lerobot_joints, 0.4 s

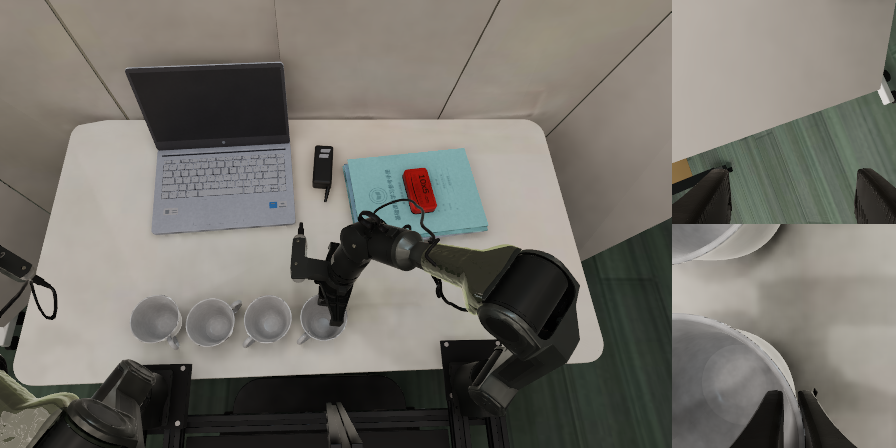R joints 48 104 -56 25 44 -57, 165 -22 68, -22 27 -94, 97 -2 -23, 6. L joints 55 62 -42 1 26 90, 171 564 240, 41 63 -66, -36 -55 -75, 54. Camera -8 1 864, 38 -6 -92, -4 -100 5
{"right_j1.pos": 47.7, "right_j2.pos": 104.3, "right_j3.pos": -55.8, "right_j4.pos": 25.1, "right_j5.pos": 44.5, "right_j6.pos": -57.2, "right_grip.pos": 6, "left_j1.pos": 55.3, "left_j2.pos": 62.4, "left_j3.pos": -41.8, "left_j4.pos": 0.8, "left_j5.pos": 25.9, "left_j6.pos": 89.7, "left_grip.pos": 54}

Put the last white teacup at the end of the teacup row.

{"right_j1.pos": 47.6, "right_j2.pos": 103.8, "right_j3.pos": -55.6, "right_j4.pos": 25.5, "right_j5.pos": 44.2, "right_j6.pos": -57.5, "right_grip.pos": 0, "left_j1.pos": 55.3, "left_j2.pos": 62.4, "left_j3.pos": -41.8, "left_j4.pos": 0.8, "left_j5.pos": 25.9, "left_j6.pos": 89.7, "left_grip.pos": 54}
